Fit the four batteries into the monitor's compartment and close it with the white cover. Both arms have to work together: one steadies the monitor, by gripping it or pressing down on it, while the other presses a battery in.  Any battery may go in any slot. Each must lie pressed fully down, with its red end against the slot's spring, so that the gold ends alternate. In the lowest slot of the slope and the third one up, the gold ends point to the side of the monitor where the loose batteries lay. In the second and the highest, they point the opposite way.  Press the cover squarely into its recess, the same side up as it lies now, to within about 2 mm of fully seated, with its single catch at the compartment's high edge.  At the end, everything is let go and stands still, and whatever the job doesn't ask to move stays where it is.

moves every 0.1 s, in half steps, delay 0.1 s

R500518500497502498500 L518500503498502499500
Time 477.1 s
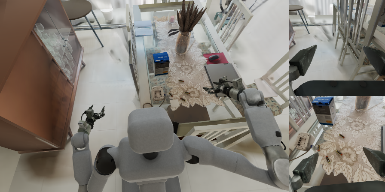C558 R599717406462561570588502547089e627670263 L405751389514526596599498486088e409761234

R499536502492502494500 L535500504497504498500
R488580506482500484500e499458540 L577496512493512492500e455478508
R477610513478496476500e503448568 L611494517491518488500e434474523
R458634515474484472500 L632500516485526486500
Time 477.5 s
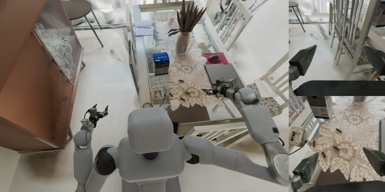C558 R599727408469569566589497546088e628668268 L415751391519529594598493482088e403759236

R445640518471476472500 L638496518485528483500
R433636521472470481500e531532633 L635490521485528483500e389454581
R426630521474466488500e524548632 L639496517482530484500e385442596
R433628509475468493500 L634500520482530484500
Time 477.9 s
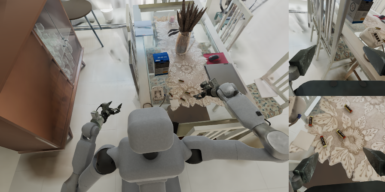C558 R589753411473585546578491562088e633670290 L443750394541535584591478465088e387754250

R432618503476470499500 L632502526483530482500
R451584498483480502500e493510581 L627508538485528483500e460492643
R468562495486486502500e480470565 L624514546485526486500e479496648
R489538494491494498500 L617522555487520490500
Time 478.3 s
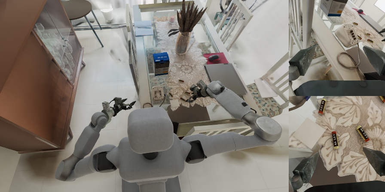C558 R578772413467590530565499576088e634677309 L470750399562538569578461451088e376752276

R500514497 L614526565492516491500
Re483456512 L606532569495510494500e545530618
Re477442517 L592538571e548520605
R510504497 L564528552
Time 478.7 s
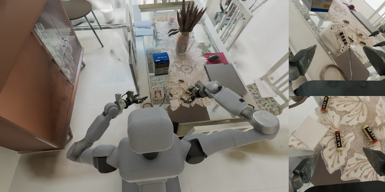C558 R576775412467590527564501577088e631671314 L493755412570537561571454447088e382758301

R505504496 L541518535
Re483466512 L515510519e499488527
Re482462514 L505504506e487482513
R507502501
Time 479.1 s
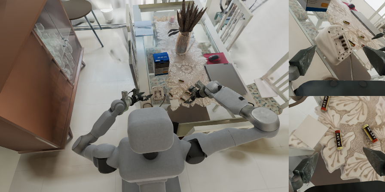C558 R577775412467591527564500577088e629667315 L500759418570537561571454447088e387759310

hold
hold
hold
hold
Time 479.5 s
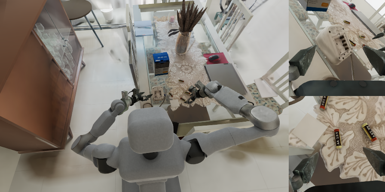C558 R577775412468591527564500577088e628665316 L500759418570538561571454446088e386758311

hold
hold
hold
hold
R497514500500498500460 L511508506500500500473
